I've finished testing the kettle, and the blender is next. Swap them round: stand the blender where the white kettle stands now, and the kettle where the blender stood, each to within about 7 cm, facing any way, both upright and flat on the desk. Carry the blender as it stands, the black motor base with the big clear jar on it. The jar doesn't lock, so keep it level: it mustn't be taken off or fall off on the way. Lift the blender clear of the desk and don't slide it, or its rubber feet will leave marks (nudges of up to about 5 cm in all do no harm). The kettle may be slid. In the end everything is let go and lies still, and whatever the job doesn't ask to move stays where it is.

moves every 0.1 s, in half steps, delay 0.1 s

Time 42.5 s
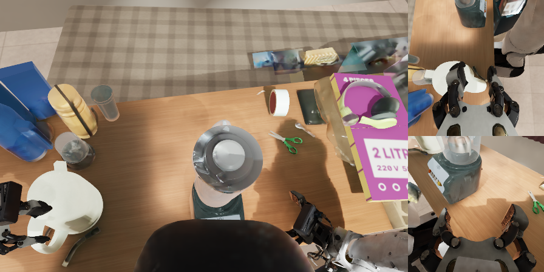C563 R553692292424535555556492582121e601590252 L418653275574566514517502402047e396572202

Re509500491 L410538470
L428560471500500498500e472518530
L456572471500506498500e477514545
L470580472496506500500
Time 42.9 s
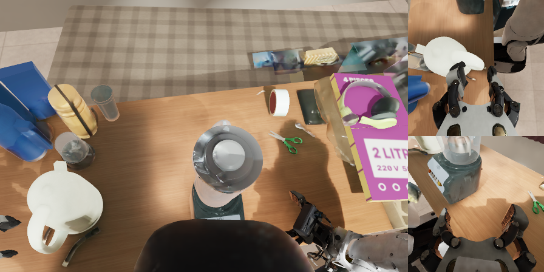C563 R553692292424535555556492582121e602591251 L401662269574565514516503401047e390577204

L485558481
L491536489498502500500
L494516496e499500514
L496506500e503496512
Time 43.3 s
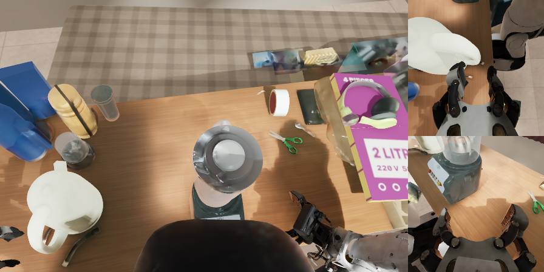C563 R553692292424536555556492582121e602591251 L399672265575565511513501401047e386580208

hold
hold
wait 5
L508504501500500498500
L514510499500502496500
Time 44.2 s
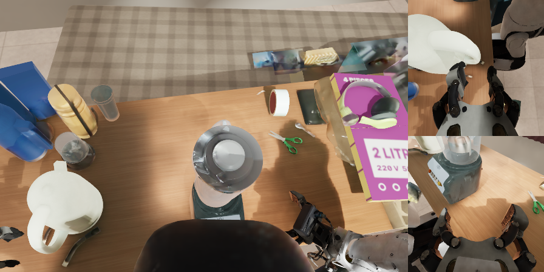C563 R553692292424536555556492582121e602591251 L398673265575565511513501401047e386580210

L528520498501506492500
L538526501501508490500
L544528501501510488500
L544528501503510488500e483518521
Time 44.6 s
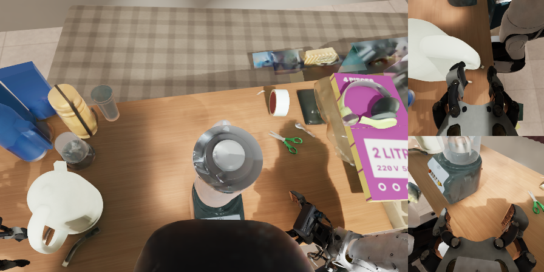C563 R553692292424536555556492582121e602591251 L404676266578562508510501400047e384583211

L534522498501506492500e489512517
L524516498498504494500
L512508499500502496460
L506504498500502498460
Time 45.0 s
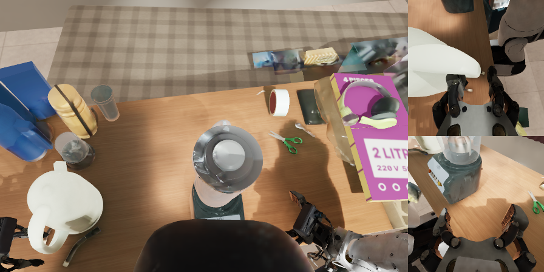C563 R553692292424536555556492582121e602591251 L409680266582557506506502400040e381586213

L502502498500502500467
L502500500500500500476
L502500500502500500477
L502500502502500500477
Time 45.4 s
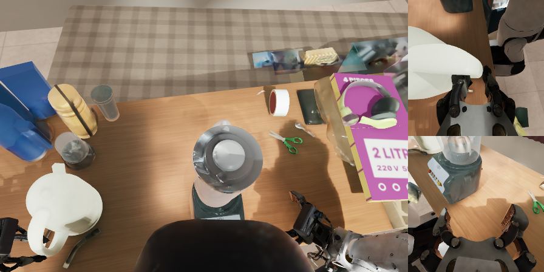C563 R553692292424536555556492582121e602591251 L410681265582557505506501400024e381586213

L502490502
L502480502
L502460502
L504444502
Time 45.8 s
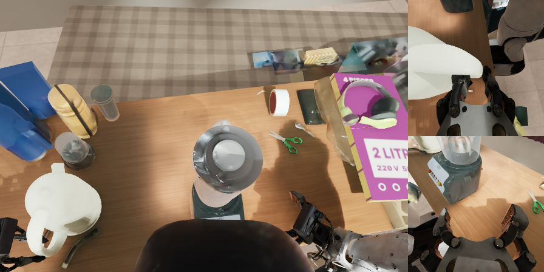C563 R553692292424536555556492582121e602591251 L409679265581558505506501400024e382584213

L502452502
L502466502
L502482502
L504490502
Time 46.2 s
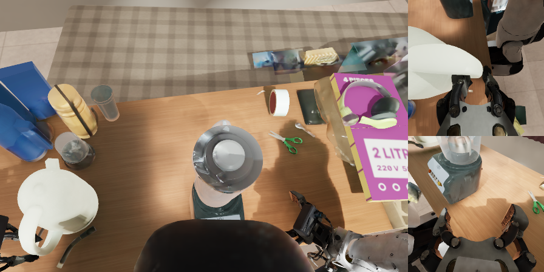C563 R553692292424536555556492582121e602591251 L409672265581558505506501400024e386581211

L504492502
L504492504
L502492504
L502494504
L502494504
